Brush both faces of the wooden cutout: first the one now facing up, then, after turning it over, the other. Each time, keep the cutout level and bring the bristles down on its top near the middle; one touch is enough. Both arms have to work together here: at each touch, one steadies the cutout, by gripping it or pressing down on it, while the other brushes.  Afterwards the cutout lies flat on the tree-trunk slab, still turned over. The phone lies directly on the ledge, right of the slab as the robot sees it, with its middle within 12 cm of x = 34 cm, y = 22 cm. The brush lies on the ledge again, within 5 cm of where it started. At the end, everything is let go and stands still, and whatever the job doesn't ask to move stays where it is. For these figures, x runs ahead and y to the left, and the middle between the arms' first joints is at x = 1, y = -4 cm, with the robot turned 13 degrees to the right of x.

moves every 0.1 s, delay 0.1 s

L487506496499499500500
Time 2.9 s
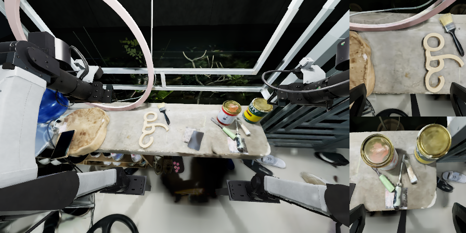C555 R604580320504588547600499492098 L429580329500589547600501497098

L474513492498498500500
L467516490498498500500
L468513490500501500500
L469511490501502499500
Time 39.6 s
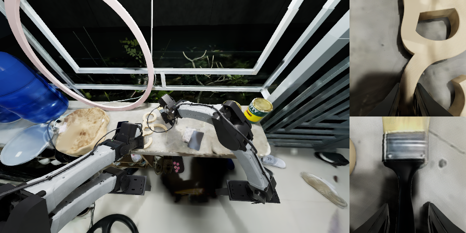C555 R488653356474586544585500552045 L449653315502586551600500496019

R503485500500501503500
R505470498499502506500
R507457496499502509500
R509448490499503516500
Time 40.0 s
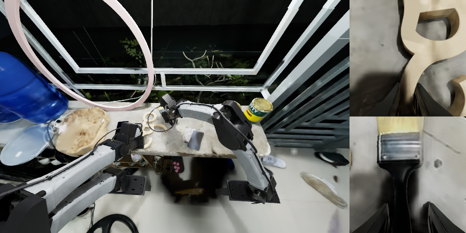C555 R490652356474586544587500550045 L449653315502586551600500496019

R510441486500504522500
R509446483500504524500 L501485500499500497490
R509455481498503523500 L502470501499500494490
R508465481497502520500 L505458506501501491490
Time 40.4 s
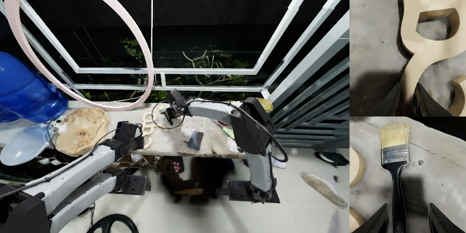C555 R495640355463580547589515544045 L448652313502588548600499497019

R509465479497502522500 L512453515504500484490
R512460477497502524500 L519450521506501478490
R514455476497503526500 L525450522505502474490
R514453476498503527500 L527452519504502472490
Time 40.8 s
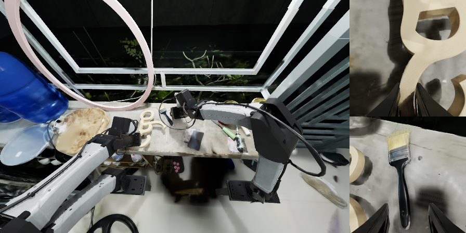C555 R500634351451572549586533538045 L449643314511589545599487501019

R511455475497503527500 L529452518503502470490
R510458473496503527500 L529453517503502470490
R507460473496502527500 L531453517502503470490
R505460474496502527500 L532453516502503469490
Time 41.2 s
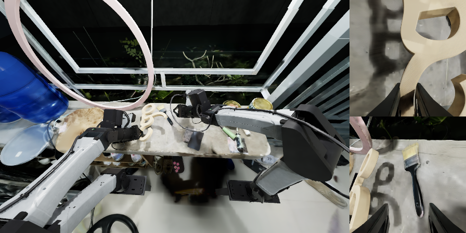C555 R505622346437557553577555532045 L455634318532583545593462504019

R502463475496502526500 L532454515502502469490
R501465476496503526500 L532455514502502469490
R499467477495503525500 L531456515503502469490
R498468477495503525500 L529457514503502469490
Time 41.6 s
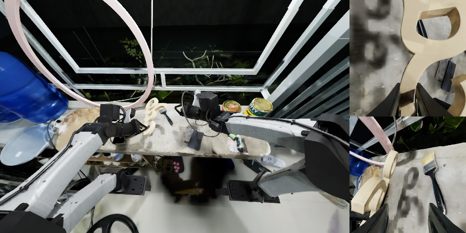C555 R506612342428537558560576526045 L463625321554571545577437507019

R496467478496503525500 L529459512502502469490
R493468476496502525500 L529461510501502469490
R491469476496503525500 L529467506499502469490
R493470478496504524500 L530475501496503469490
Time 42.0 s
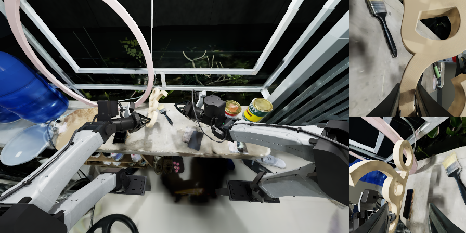C555 R505604338423521561542588523045 L469616327568553550560420504019

R495470479496505524500 L530480498493504470490
R497469481496506524500 L531481496491505470490
R500477485497504517500 L522486494491505478490
R501478487497504515500 L519489493490505481490
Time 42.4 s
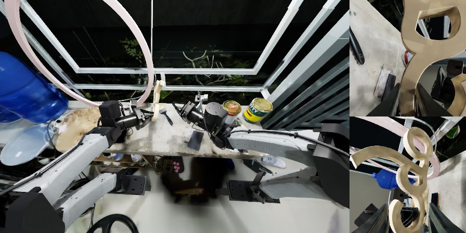C555 R501596334424504564520596519045 L477610330580532551535406503019

R501478487498504515500 L518488496494504482490
R499476485499503515500 L519487497496504483490
R501483488499502511500 L513493495494504488490
R503489491499501506500 L511495496494504490490
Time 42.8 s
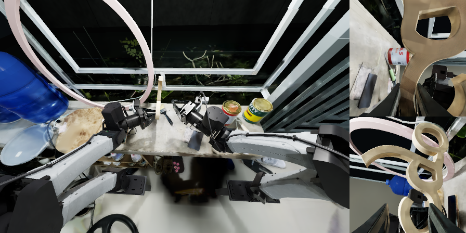C555 R501591332427494568507599516045 L482607331585519550518402506019

R503492492500500503500 L510492498497503491490
R501493491 L511491498499503491490
R501493490 L510493498498503491490
R500493490 L509494500498502491490
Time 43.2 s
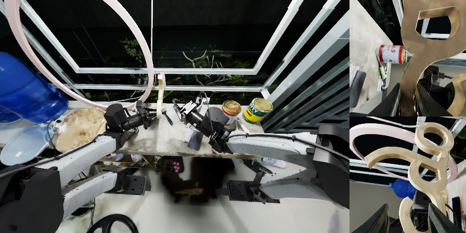C555 R501590332429493570504599514045 L485606331587512549508401509019

R500492492 L508494501498502492490
R500493495 L506496500499501495490
R500497497 L503497500
L501496500
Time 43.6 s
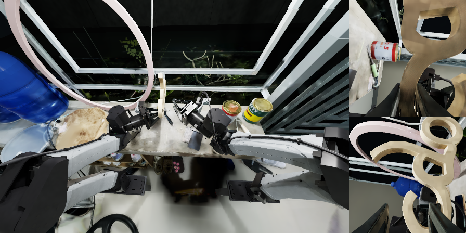C555 R501588330428492569503599515045 L487605331588506547501401512019

L501495501503500500490
L501495501504500500490
L501495501504500500490
L500496501504500501490
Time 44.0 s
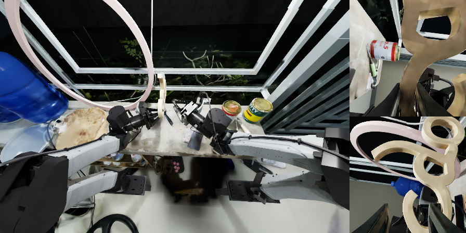C555 R501589330428492569503599515045 L487605331588506547500401513019

L500498500
L500497500
L500498500
L500497500
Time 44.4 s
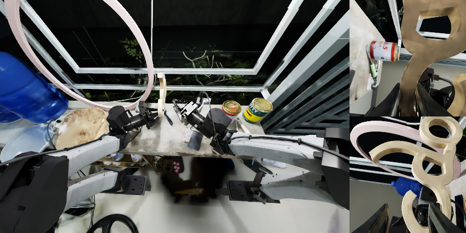C555 R501588330428492569503599515045 L487605331588505547500401511019

L500498500
L500497500
L500497500
L500497500
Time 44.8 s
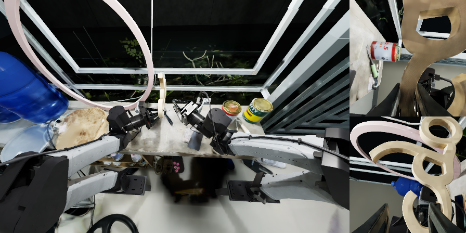C555 R501588330428492569503599515045 L487605331588506547501401511019

L500496500
L500497500
L500497500
L500498501
hold
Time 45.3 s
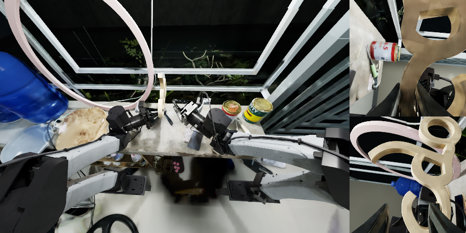C555 R501588330428492569503599515045 L487605331588505547501400510019

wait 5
R488499503500499502500
R479498505499498504500
R473498508499497504500
R474498511498497505500
R482495510498498505500
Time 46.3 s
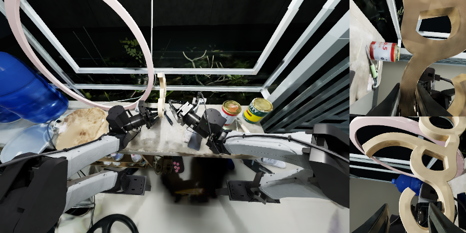C555 R496589330426490567501599516045 L487604331588505547501400509019

R483496508498499504500
R483496506499499503500
R483497506499500503500
R487498507498500503500
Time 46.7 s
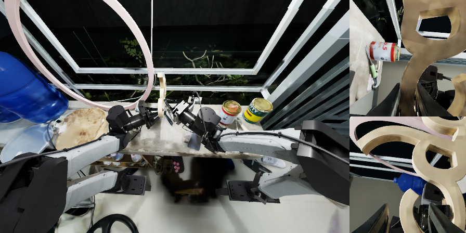C555 R492588331425489565499599515045 L487604331588505547501400509019

R489497507498501503500
R489497508499502503500
R487498508498502502500
R488499508498502502500
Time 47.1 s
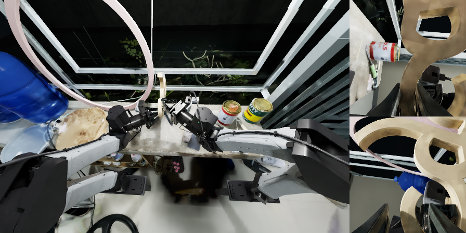C555 R489588330424488564498599516045 L487604331588505547501400509019

R491498508498502502500
R494501508498502502500
R495502508498502501500
R495503508498502501500
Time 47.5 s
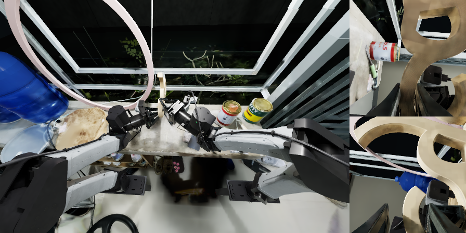C555 R488587330425488565498599516045 L487604331588505547501400509019

R495502508498502501500
R495502508
R497501506
R498500504
R499500502
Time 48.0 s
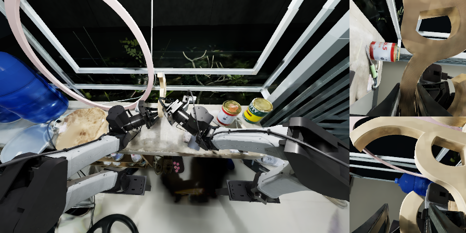C555 R487587332426488566497599515045 L487604331588505547501400509019

hold
hold
R500501500500499500460
R500501500500499500460
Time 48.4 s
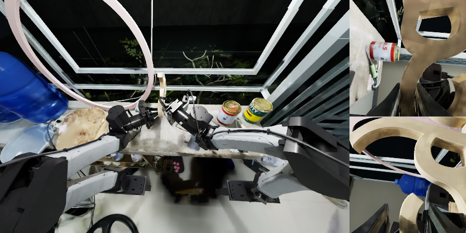C555 R487588332426489567498599514035 L487604331588505547501400509019

R500497499501499501476 L500502499
R500498499500499501476
R500498499500499501476
R500498499
R500498499
R500498499
R500498499
R500498499
R500498499
R500498499
R500498499
L500501500499500500528
L500501500499500500528
L500501499499500500521
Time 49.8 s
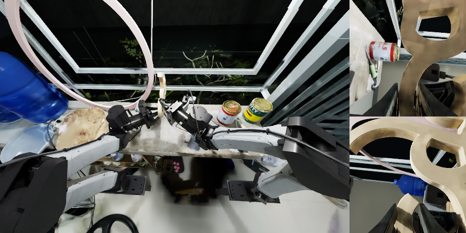C555 R486588332426489566497599513025 L487604331588505547501400509035

R501498501
R502499501
R502499501
R502499501 L485500500
R502499501 L470500500
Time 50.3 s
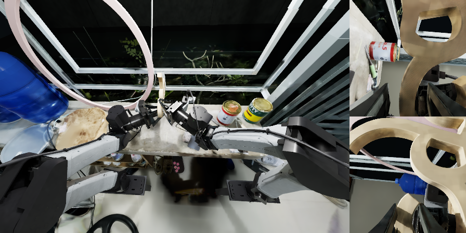C555 R486588332425489566496599512025 L487604332588505548501401510045

L470499499
R497507499502500491490 L471502490500504507500
R492514497502499484490 L469506484500505515500
R488517495503498479490 L464495484509505520500
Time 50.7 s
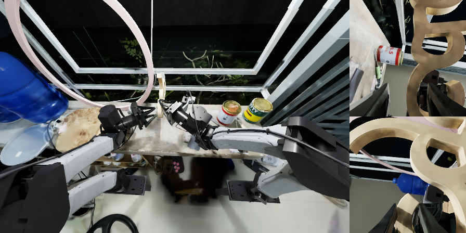C555 R486591332425494566502599512025 L476608331585514551503403523045

R486507493505496479490 L464483488519507523500
R484502491506495480490 L463484491522509525500
R484501491507495480490 L462487494523509526500
R484500491507495480490 L460490497524509527500
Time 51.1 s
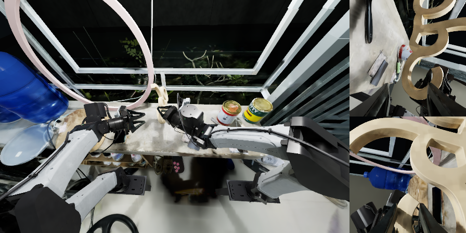C555 R483601331424515564529595511025 L463609325581536547522408531045

R484501492507495479490 L459495498521508528500
R484505493507496479490 L456499499518507530500
R485508494506497478490 L455503499515506530500
R485514497506498477490 L455508498512505530500
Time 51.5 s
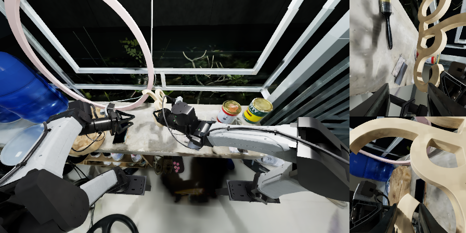C555 R478604327425531559550585518025 L450608321572550548546414521045

R486519498505498476490 L456512496509504529500
R485522499505499476490 L463513496506503528500
R485522499505499476490 L469513497503502527500
R483524498506499476490 L474513496501501526500
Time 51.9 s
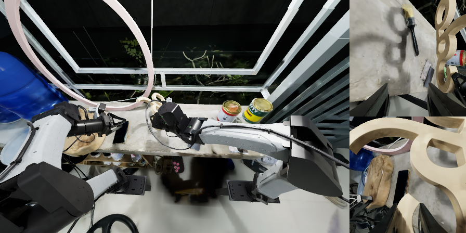C555 R474611325433549556569569523025 L438612319557565550569429514045

R482526498506499476490 L474511497502499526500
R482528497506499475490 L476513496501498526500
R482529498506500475490 L479518494499498524500
R482528498506500475490 L481523491497498523500
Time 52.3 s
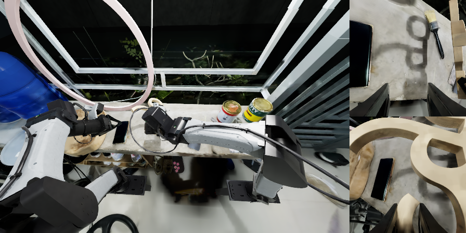C555 R468620322445564554583548528025 L430614318536577553587451512045

R483527499506500476490 L481525491496497523500
R484527499506500476490 L481525491496497523500
R485524500507500478490 L481523491496497521500
R490518502507501484490 L485519492496497516500
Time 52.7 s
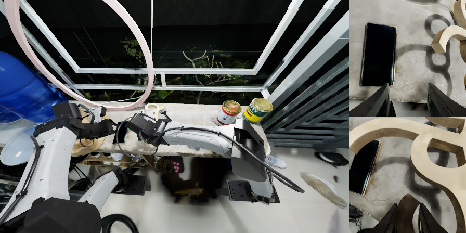C555 R461629319461575553591524533025 L425620317514584553596475514045

R495517503506502487490 L488515494497497512500
R500515504505503489490 L491513495497498510500
R501516505505503490490 L493512496498498508500
R502517503504502491490 L494511496498499506500
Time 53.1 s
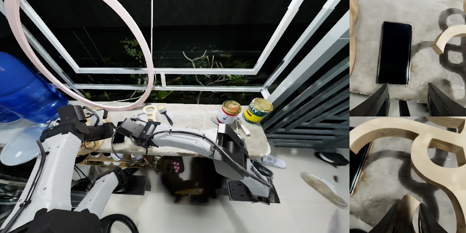C555 R458634319469578555593512535025 L421623315501586552598489516045

R502516502504502492490 L495510496498499505500
R502514501504502492490 L496509497498499504500
R502513501504502492490 L497509498498499504500
R502513501504502493490 L498509498499500504500
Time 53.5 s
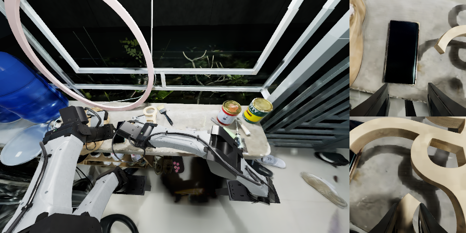C555 R458638319473579555593506536025 L420624314495586551598495517045

R503512501503502493490 L498509498499500503500
R504510502503503494490 L499508498
R504507502503503495490 L500507498
R504506502504503496490 L501507498
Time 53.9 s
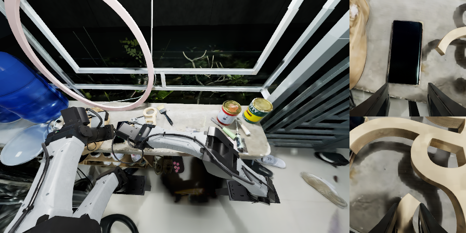C555 R457640319475580555593503537025 L419625314492586551599499517045

R504505502503503496490 L501506499
R504505501503503496490 L501506499
R503505501503502497490 L501505499
R502503501 L501504500
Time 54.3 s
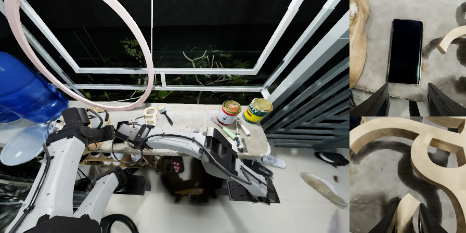C555 R458641319478579557593500536025 L419626314492586551599499517045

R502501501 L501502500
R502502501
R501502500
R501502500
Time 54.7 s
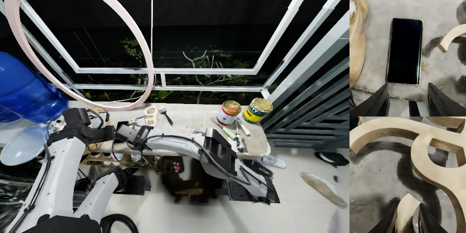C555 R458641319479578559593498535025 L419626314492586551599499516045

R501502500
R501503500
R501503500
R501502499
R501502499
R501503500
R501502499
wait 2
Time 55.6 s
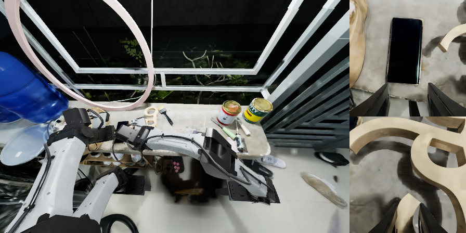C555 R458641319480578559594498535025 L419626314493586550599499516045

hold
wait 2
R496510499499497501490
R494522499499494501490
R496524498499494499490
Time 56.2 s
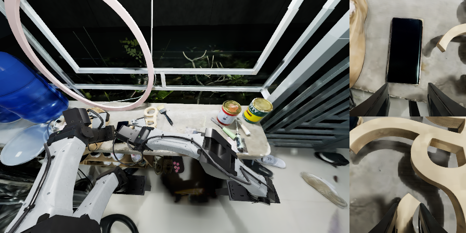C555 R457643319478578559594500535025 L419626314493586550599499516045

R500521497498495497490
R500517499499496498490
R500516500499497498490
R501514499499497497490
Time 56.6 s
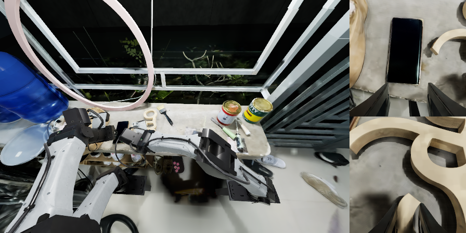C555 R457648319476578558593501538025 L419626314493586550599499516045

R501510500499498497490
R501507500499498498490
R500507500499498498490
R501507500499498498520
R501507500499498498520
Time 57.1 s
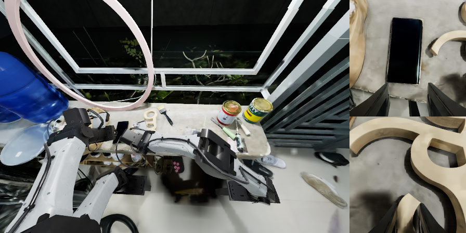C555 R457649319476578558593501538026 L419626314493586550599499517045

R500507500499498498517
R501507500
R501505500
hold
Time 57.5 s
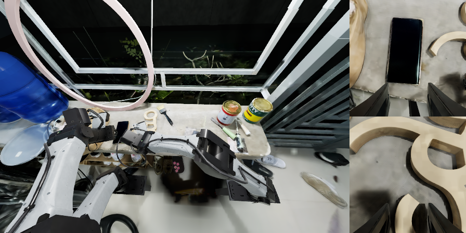C555 R457651319476578558592499539043 L419626314493586550599499517045

R500479500
R500459500500499500500
R506451511501498502509
R509447523503497507509
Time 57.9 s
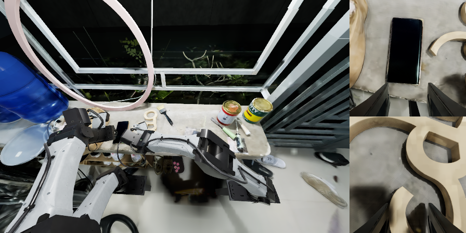C555 R459650318480581555591495540046 L419626314493586550599499517045

R516452525503497506500
R523458530504497506500
R526466529504496505500
R526474525502495503500
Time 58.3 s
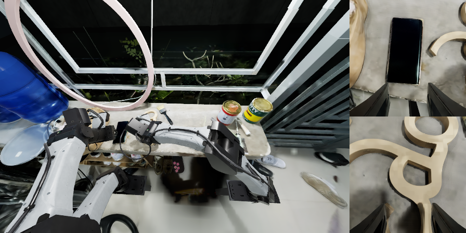C555 R464642326476579557591498542052 L419626314493586550599499517045

R528475526502495502500
R527473528503495503500
R525472526503495504500
R526471526503495504500
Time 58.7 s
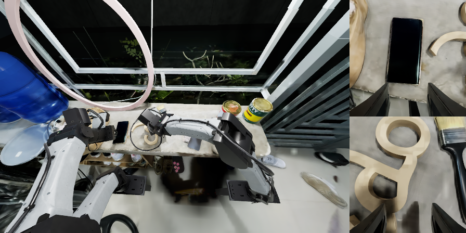C555 R474642336475578557590497544052 L419626314493586550599499517045

R525472526503495504500
R523473524503494504500
R515474515503495504500
R512475511502495503500
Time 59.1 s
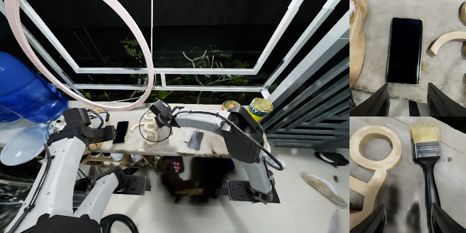C555 R483641346473578557588497547052 L419626314493586550599499517045

R510474510503496504500
R509474510503496504500
R509473510503497505500
R509473510503498505500
